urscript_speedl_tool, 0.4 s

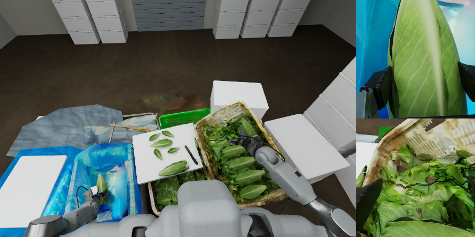R 357 952 606, -27 57 77, 94 -1 34, 100. L -577 1255 321, -21 82 52, 92 0 38, 67. Camera 1622, -1 78 62, 100 1 0

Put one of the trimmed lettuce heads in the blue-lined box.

speedl(in_tool([0.000, 0.000, 0.000, 0.00, 0.00, 0.00]), a=5) # right
rq_move(0) # right
speedl(in_tool([-0.063, -0.001, 0.091, 0.00, 0.01, 0.00]), a=5) # left
rq_move(101) # left
